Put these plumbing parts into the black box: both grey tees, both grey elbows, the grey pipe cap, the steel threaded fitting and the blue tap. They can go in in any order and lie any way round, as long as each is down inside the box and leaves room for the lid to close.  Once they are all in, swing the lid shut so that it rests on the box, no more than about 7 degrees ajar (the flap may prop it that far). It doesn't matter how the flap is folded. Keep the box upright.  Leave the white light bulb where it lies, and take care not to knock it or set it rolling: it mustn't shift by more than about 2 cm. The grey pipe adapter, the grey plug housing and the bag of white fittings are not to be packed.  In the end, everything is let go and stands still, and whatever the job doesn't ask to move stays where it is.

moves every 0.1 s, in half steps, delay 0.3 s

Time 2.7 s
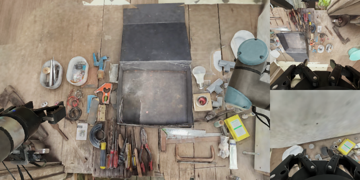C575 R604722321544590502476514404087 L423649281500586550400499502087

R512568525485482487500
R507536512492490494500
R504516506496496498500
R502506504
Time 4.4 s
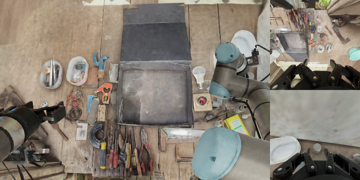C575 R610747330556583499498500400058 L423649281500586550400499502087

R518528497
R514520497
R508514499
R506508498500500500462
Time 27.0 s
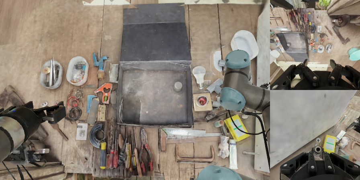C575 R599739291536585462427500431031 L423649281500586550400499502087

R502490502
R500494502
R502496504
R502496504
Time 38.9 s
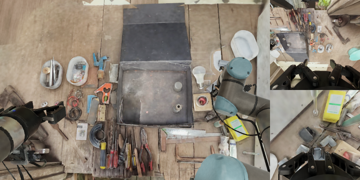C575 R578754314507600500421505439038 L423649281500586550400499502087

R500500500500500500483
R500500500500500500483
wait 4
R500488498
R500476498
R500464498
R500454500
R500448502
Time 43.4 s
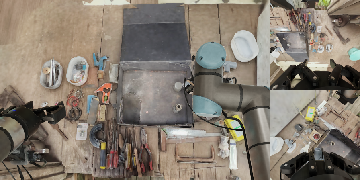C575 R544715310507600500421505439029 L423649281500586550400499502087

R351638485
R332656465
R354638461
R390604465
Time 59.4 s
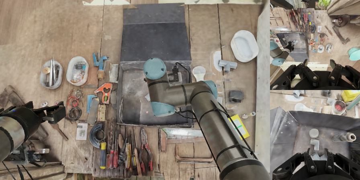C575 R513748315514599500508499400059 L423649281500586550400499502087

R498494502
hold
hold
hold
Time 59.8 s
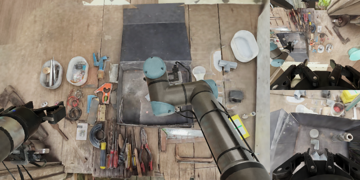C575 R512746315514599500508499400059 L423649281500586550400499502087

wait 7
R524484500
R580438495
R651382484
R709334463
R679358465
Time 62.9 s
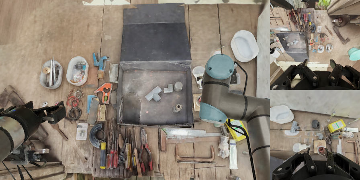C575 R563732306510599500493500400059 L423649281500586550400499502087

R539540482502512502500
R521522489500506502500
R508510495
R504506496
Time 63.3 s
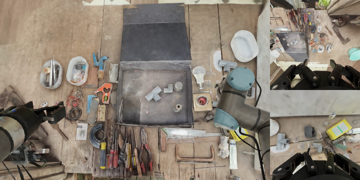C575 R575743302508600500481501402059 L423649281500586550400499502087

hold
hold
hold
hold
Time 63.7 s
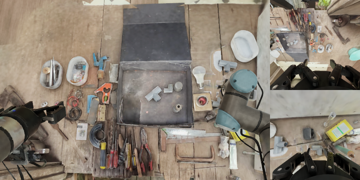C575 R577745301507600499479501402059 L423649281500586550400499502087

R500512500
R502524500
R502534500
R504542500500498500500
R504544500
R504546500500496500500
R504540500
R504532500
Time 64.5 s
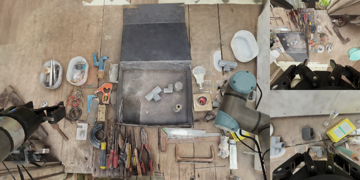C575 R577749301507600499479501402059 L423649281500586550400499502087

R502522500
R502514500
R500508500500500500474
R500504500500500500474
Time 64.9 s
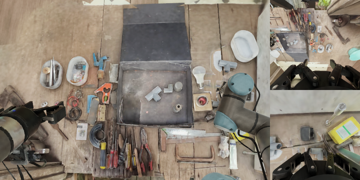C575 R578754301507600499480501402059 L423649281500586550400499502087

R500502500500500500474
hold
R500500500500500500484
R500500500500500500484
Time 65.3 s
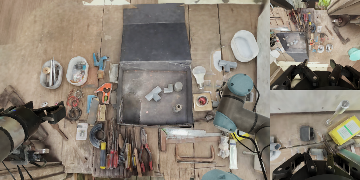C575 R578755301507600499481501402054 L423649281500586550400499502087

R500500500500500500484
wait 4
R500488500
R500476500
R500464500
R500454502
R502450504
R502448504
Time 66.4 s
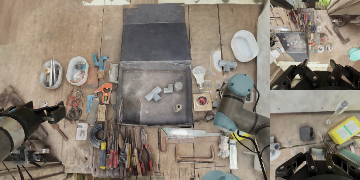C575 R577755300507600499481500402049 L423649281500586550400499502087

R502448504
R500448502
R500456502
R500468502
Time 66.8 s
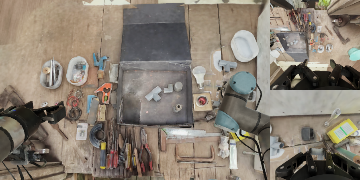C575 R578749300507600499481500402048 L423649281500586550400499502087

R500480502
R500488502
R500492502
R500494502
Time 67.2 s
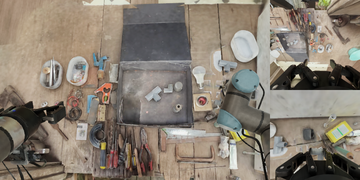C575 R578744300507600499481500402048 L423649281500586550400499502087

R500494502
R500496502
hold
hold
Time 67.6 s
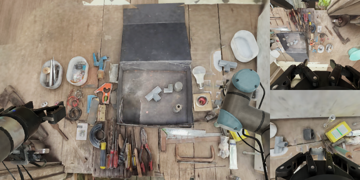C575 R578744300507600499481500402048 L423649281500586550400499502087

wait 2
R491490515
R461460550
R416418591
R366376624
R325344637
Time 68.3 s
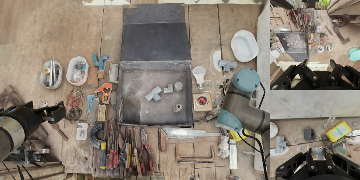C575 R577742302507600500481501402048 L423649281500586550400499502087

R351370607
R348372589
R374398562
R409428540
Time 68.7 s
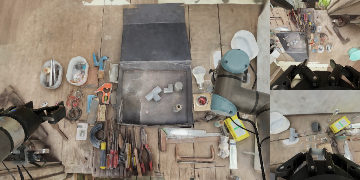C575 R564730315507600500481501402048 L423649281500586550400499502087

R442456524
R469476512
R486490505
R494498502
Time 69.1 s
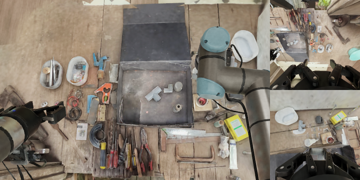C575 R548716323507600500481501402048 L423649281500586550400499502087

hold
R504504498
R504506498
R506506498
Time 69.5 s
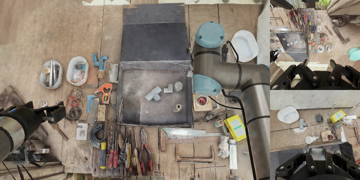C575 R545714325507600500481501402048 L423649281500586550400499502087

R506506498
R506506498
R506504498
R506504498
R504504498
R504504498
R504504498
R487524491
R444570468
R388632435
R339688390
R360662399
R350674368
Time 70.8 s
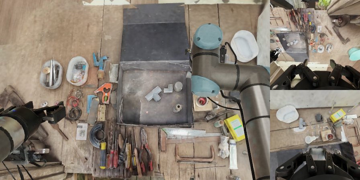C575 R543717324507600499481501402048 L423649281500586550400499502087

R363664355
R397626381
R418600397
R450562431
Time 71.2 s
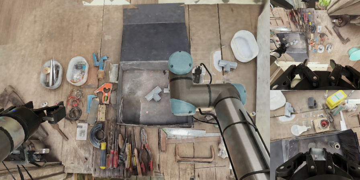C575 R523740309507600499481501402048 L423649281500586550400499502087

R471538456
R486520475
R493510488
R496506494
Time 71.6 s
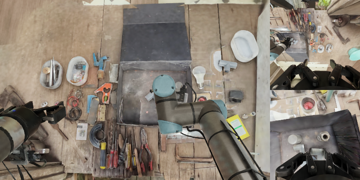C575 R513751298507600499481501402048 L423649281500586550400499502087

R498504496
R500502496
hold
hold
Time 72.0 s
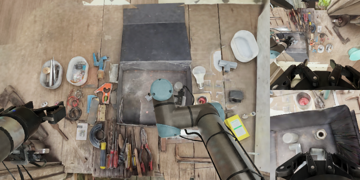C575 R513752297507600499481501402048 L423649281500586550400499502087

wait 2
R500498500500500500514
R500496500500500500509
R500484500500500500509
R498472500500500500509
R498462502
R498464502
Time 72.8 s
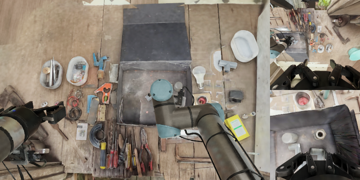C575 R513752296507600499481501402052 L423649281500586550400499502087

R498474502
R498484502
R498490502
R498494502
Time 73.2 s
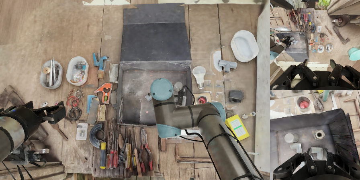C575 R512749296507600499481501402057 L423649281500586550400499502087

R498496502
hold
hold
R528472538
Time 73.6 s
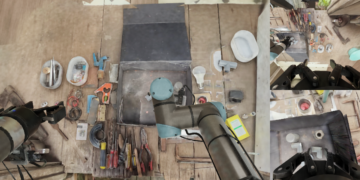C575 R512747296507600499481501402057 L423649281500586550400499502087

R597408608502504500500
R674342665502508500500
R661354646502508500500
R628386606500506500500
R617400582500506500500
R579432551
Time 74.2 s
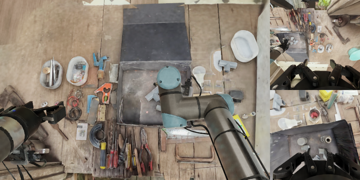C575 R521739307507600500479501402057 L423649281500586550400499502087

R556454534
R533474520
R517486509
R510494505
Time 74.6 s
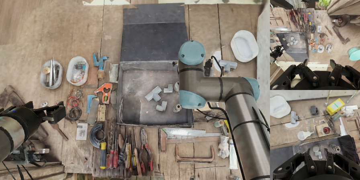C575 R536726318507600500477501403057 L423649281500586550400499502087

R506498502
R504500500
hold
hold
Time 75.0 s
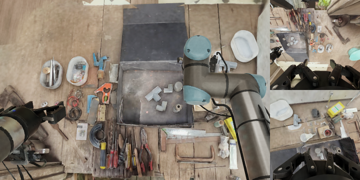C575 R538723320507600500476501403057 L423649281500586550400499502087

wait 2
R523510521
R579536575
R660574634
R648570626
R707602649
R661582610
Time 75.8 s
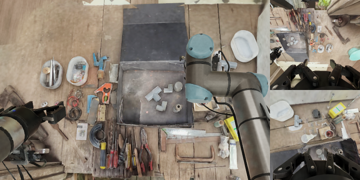C575 R542725323507600500476501403057 L423649281500586550400499502087

R691600612
R673592591
R632572566
R590548542
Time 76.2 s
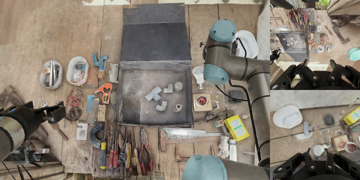C575 R563735340507600500476501403057 L423649281500586550400499502087

R549528523
R525516512
R512508507
R506506502
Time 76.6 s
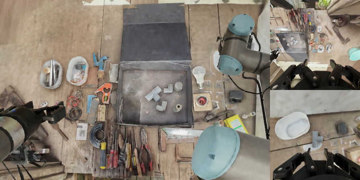C575 R580743348507600500476501403057 L423649281500586550400499502087

R502504502
hold
hold
hold
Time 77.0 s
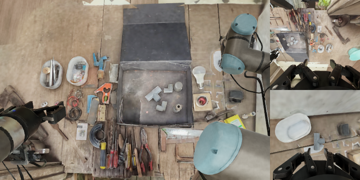C575 R582744349507600500476501403057 L423649281500586550400499502087

R498510502500498500481
R498518502500494500481
R498516502500494500481
R498514500
R498520500
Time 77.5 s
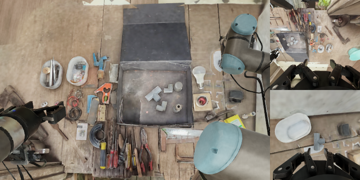C575 R582745350507600500476501403057 L423649281500586550400499502087

R498524498
R498532498
R500536498
R500538498
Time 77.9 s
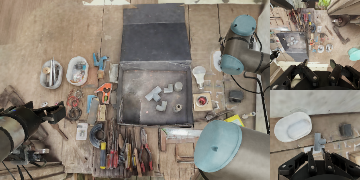C575 R583747350507600500478502402038 L423649281500586550400499502087

R500538498
R500534498
R500530498
R500522498
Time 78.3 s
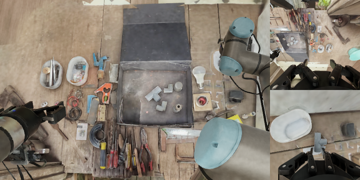C575 R583750350507600500479502402038 L423649281500586550400499502087

R500516498
R500510498498500500474
R500508498498500500474
R500504498500500500474
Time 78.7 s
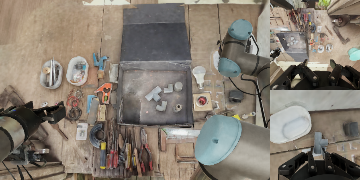C575 R583754350507600500479502402038 L423649281500586550400499502087

hold
R500500498500500500483
R500500498500500500484
R500500498500500500484
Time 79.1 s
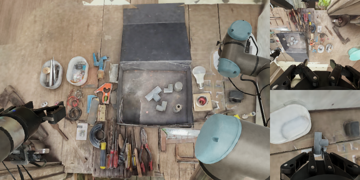C575 R583755350507600500479501402029 L423649281500586550400499502087

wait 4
R500488498
R500476498
R500464498
R500454498
R500448500
R500446500
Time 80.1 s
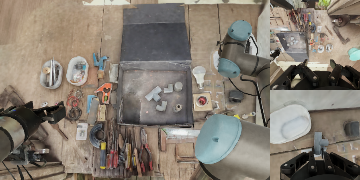C575 R583754350507600500479501402029 L423649281500586550400499502087

R500444500
R500444502
R500454502
R500466502
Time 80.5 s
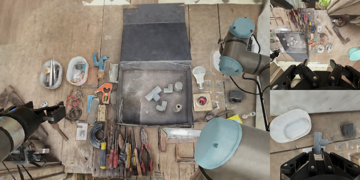C575 R583748350507600500479501402029 L423649281500586550400499502087

R500478500
R500486500
R500490500
R500492500
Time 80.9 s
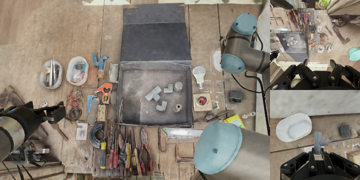C575 R583744350507600500479501402029 L423649281500586550400499502087

R500492500
R500494500
R500496500
hold
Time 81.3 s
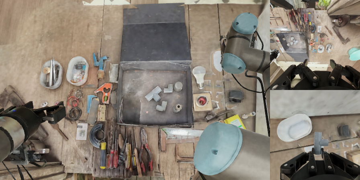C575 R583743350507600500479501402029 L423649281500586550400499502087

hold
hold
hold
R486494495500502500490
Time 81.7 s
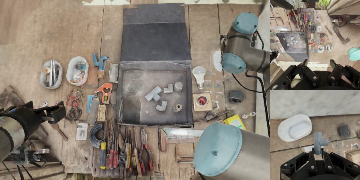C575 R583742350507600500479501402029 L423649281500586550400499502087

R445474478500508500490
R389448453500516500490
R329422417498524500490
R283402380498532500490
R320420394498526500490
R308416370500530500490
R307420350500532500490
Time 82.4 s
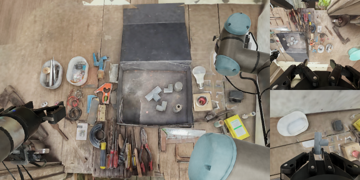C575 R571737345507600500473502404029 L423649281500586550400499502087

R350438376500524500490
R352440364500526500490
R370450370500524500490
R395460387498520500490
